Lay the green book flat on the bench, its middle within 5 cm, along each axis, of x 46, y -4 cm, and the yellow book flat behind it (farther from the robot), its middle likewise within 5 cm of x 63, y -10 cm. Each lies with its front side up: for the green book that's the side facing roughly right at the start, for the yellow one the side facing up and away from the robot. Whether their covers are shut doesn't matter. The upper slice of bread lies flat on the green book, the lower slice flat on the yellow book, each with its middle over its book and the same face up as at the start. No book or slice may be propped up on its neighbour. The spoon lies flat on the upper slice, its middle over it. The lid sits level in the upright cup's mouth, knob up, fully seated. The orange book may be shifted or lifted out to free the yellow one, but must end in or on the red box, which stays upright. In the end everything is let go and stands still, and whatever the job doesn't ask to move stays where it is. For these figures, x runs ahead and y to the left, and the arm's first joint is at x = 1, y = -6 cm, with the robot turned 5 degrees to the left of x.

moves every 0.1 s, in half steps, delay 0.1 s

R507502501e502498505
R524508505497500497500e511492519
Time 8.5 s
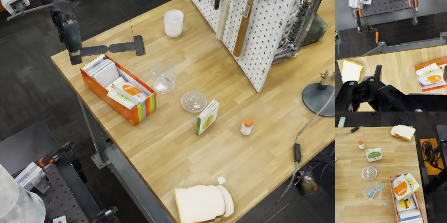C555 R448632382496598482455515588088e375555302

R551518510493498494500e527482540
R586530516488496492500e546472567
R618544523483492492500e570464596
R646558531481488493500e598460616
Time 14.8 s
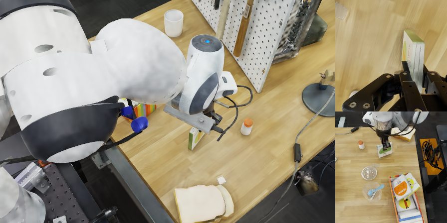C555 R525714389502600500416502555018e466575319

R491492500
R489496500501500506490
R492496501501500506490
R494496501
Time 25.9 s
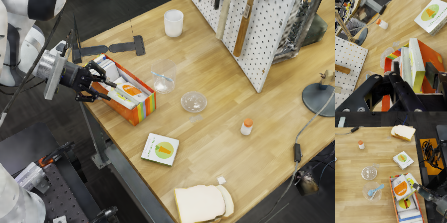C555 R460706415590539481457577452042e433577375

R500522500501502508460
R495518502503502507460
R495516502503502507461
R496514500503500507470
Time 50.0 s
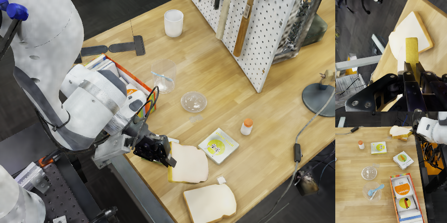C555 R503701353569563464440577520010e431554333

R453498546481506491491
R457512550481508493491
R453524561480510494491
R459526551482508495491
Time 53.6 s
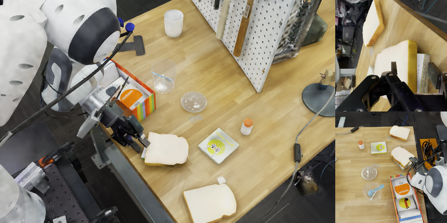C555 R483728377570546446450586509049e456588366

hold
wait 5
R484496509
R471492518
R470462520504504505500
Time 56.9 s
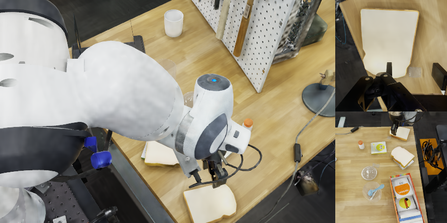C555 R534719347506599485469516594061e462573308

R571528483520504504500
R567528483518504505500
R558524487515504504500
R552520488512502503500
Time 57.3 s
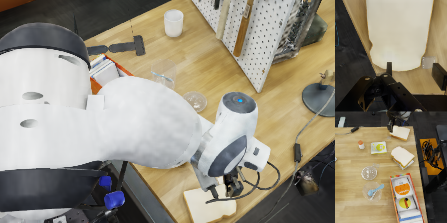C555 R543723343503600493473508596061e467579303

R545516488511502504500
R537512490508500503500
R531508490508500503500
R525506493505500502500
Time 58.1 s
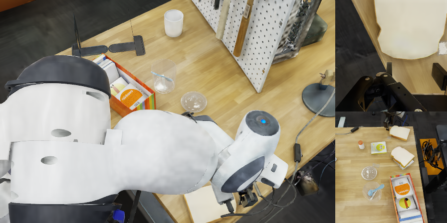C555 R551727340501600498477502597061e471586298

R514498496
R508498499
R504496498
R504494498
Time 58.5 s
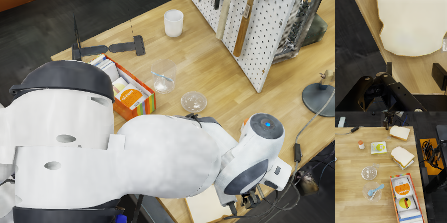C555 R553727340501600499477501597061e471587298

R502494499
R502494499
R501494502
R501496502
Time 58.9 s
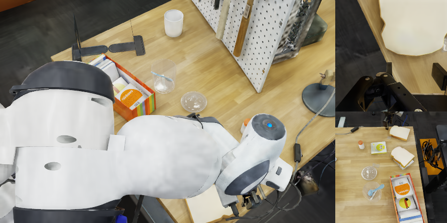C555 R553727339500600499476501597061e471588298

hold
hold
hold
hold
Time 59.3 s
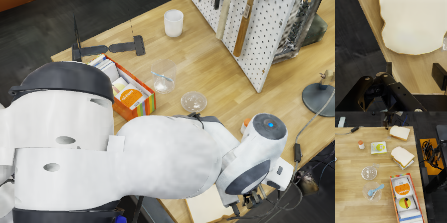C555 R553727340500600499475501597061e472588297

hold
R500520500
R501540502
R498550501
R497556497502500499500
R490544492501504497500
R483528488499506494500
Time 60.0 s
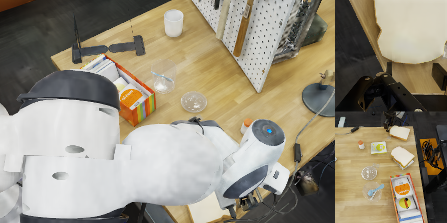C555 R550733340497600501476498597061e473591297

R466516478497518493500
R445508470497532493500
R427502465497540493500
R416492459497544493500
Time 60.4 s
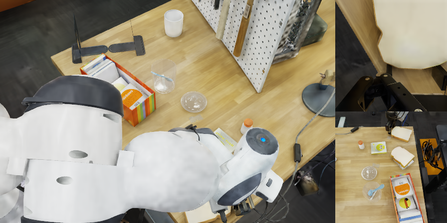C555 R546736338497600502488498599061e473590296

R407484459495546494500
R398484463495546494500
R400486468495544494500
R405484475496540495500
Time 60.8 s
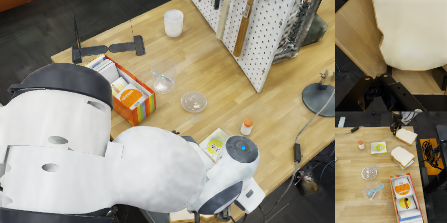C555 R535736334498600502510498600061e469585296

R421484481496534495500
R435484488496526495500
R456484491495518494500
R473484493497510493500
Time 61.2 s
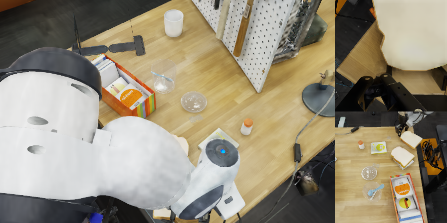C555 R526736332497600501523499597061e467581298

R488456492497506493500
R497428493497504493500
R490406493489490490504
R474396492479476488500
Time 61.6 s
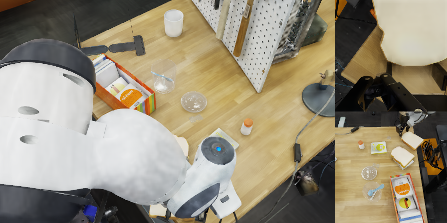C555 R526732332499600501524499597061e464576300

R457402488470464487505
R449410488463458486500
R447416489460456485500
R449420488459456483500
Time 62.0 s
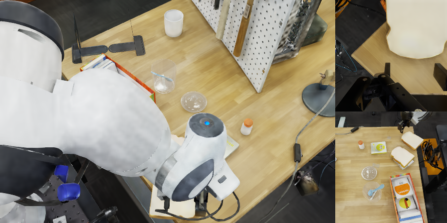C555 R522721333505599489504511599066e456568306

R452422486461458482500
R453422484463458482500
R453422484463458482500
R454424486463458482500
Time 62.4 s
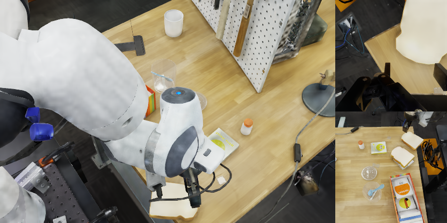C555 R517713333515595474482528594066e447560314

R453430488464458479500
R452436491464458479500
R447448493467458480500
R444458497467456480500
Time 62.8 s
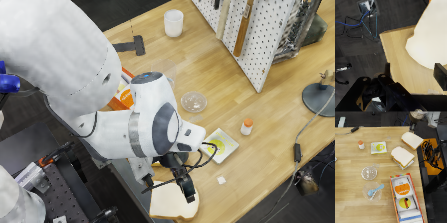C555 R512707333528588463465546582066e439555320

R438476499468456482500
R435492501468456482500
R434518504472460482500
R433540506477464484500
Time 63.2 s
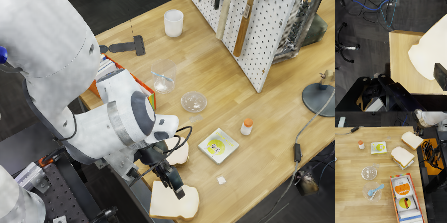C555 R504707333543579456452561562066e435554324

R436556509481468487500
R438574513485472491500
R441588516488476492500
R442594517490478493500
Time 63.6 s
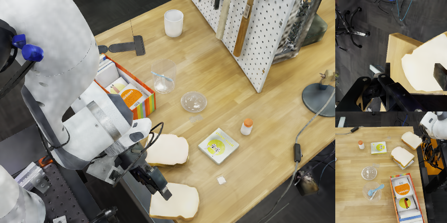C555 R496714332555570455447571546066e442558327

R451582518494482496500
R462580517499488498500
R475572513502492499500
R488564512504496500500
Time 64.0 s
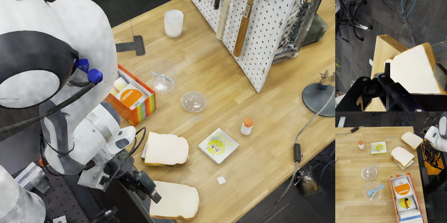C555 R491724334560567455446575538066e455566329

R493560508
R494552505
R493546503
R491540504504498500500
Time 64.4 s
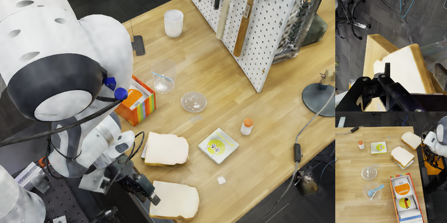C555 R490730334560567455445574538066e462572329

R491536504
R491534504
R491532504
R493528503
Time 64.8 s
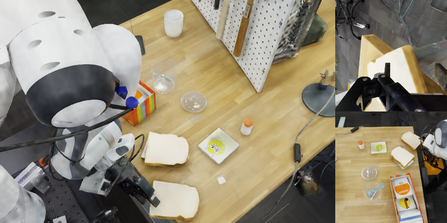C555 R490734334560567456445574538066e465576330

R492522501
R494516501
R494512501
R494510501
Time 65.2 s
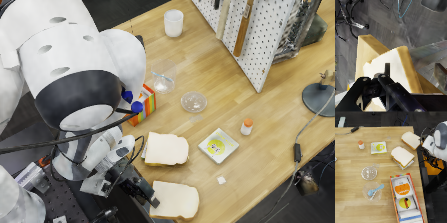C555 R490735335560567455445574538066e467578330

R494508501
R492508501
R492506501
R492504501
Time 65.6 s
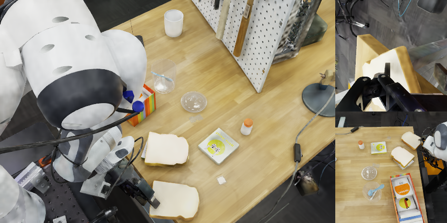C555 R490736335561567457445574538066e467578331

R494500501
R496500500
hold
hold
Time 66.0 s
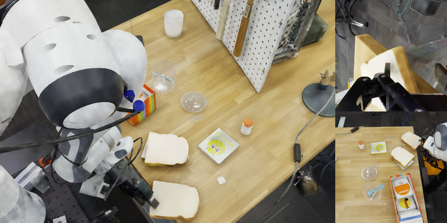C555 R489737335560567457445574539066e467578331

hold
R500496500
R502496499
R502494499
R502494499
R502494499
R502494499
R501494497
R501496497
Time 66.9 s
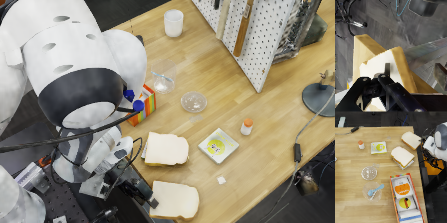C555 R489737335560568457445574539066e467578331

hold
hold
hold
hold
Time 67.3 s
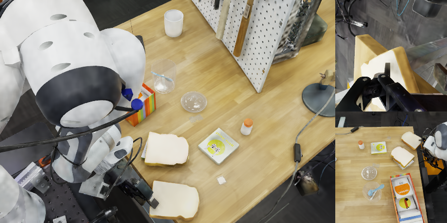C555 R489736334560568457445574539066e466578331

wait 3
R515504500500504500505
R530504498499510498505
R536506492499510498500
R537506490498510501500
R530508484497508503500
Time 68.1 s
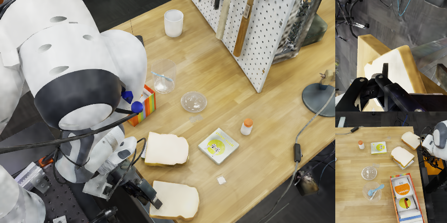C555 R493736334560567456447574541071e467578330

R526508484497506503500
R525508482
R526508484
R526506484
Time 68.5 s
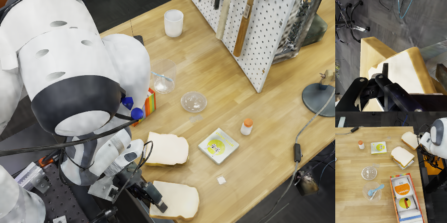C555 R496736331558567454448574542071e467578328

R528506485
R522506490
R515504495
R511504500498498501460
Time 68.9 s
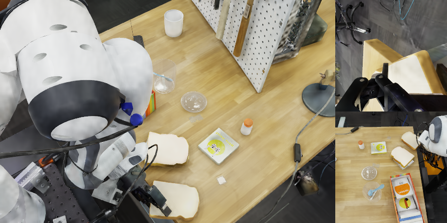C555 R498736329558567454448574542071e467578327

R510504502498498501460
R508504503498498501460
R508504503498498501460
R507504501500498500460
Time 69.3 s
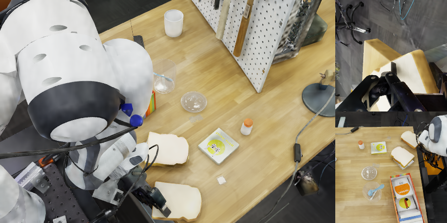C555 R499736329558567454448574542042e467578326

R505506502500500500460
R501510502501500502461
R499512503499500503462
R496514502499500503463
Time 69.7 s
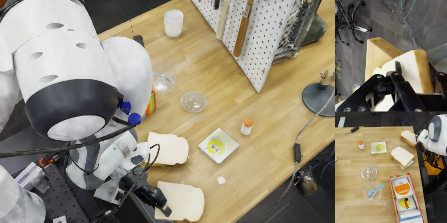C555 R500735329559566454449575542037e467577326

R496514502499500503464
R496514502
R496514502
R496514502
R496514502
R496494502
R496472502
R495454502
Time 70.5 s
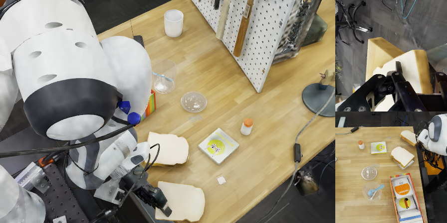C555 R500734329559566454449575542034e465575326

R493438503500500504467
R491426504502500504470
R491420504501500502473
R487418501499500503476
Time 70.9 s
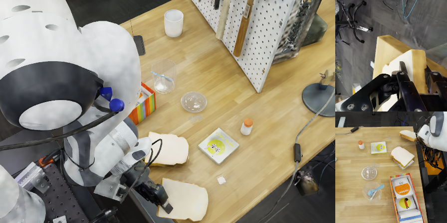C555 R501726329558567455448574542021e458568326

R485418500498500501480
R482438499498500501483
R481460497498500501487
R483478497498502501488
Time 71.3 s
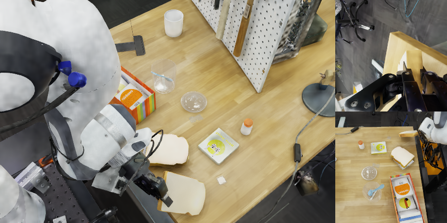C555 R501717330559568455447574542013e449561326

R487490495498502501488
R489494496498504501488
R490496498
R493494499
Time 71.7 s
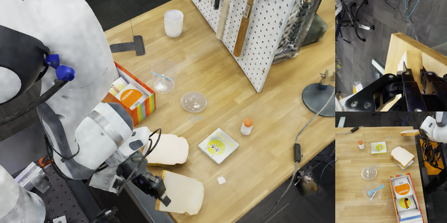C555 R500716329558568455447573542013e446560326

R497494499
R499494498
R501496497
hold
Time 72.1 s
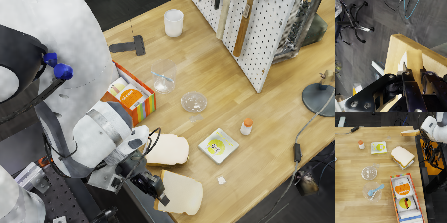C555 R499716329558568454447573542013e446559326

hold
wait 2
R517494523496506502490
R534486546493512503490
R552480571492516506490
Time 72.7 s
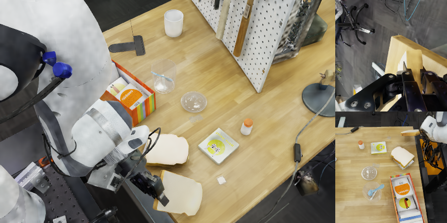C555 R500715330555568451448574543013e445559326

R548486566495512504490
R550492572495512504490
R547498571494516507490
R553502579491518509490
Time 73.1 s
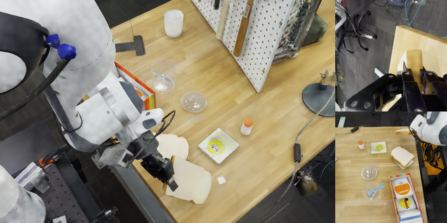C555 R506709339551567445450574544013e446560329

R543512566493514508490
R546520572493514510490
R546524572494518511490
R554524581492522512490
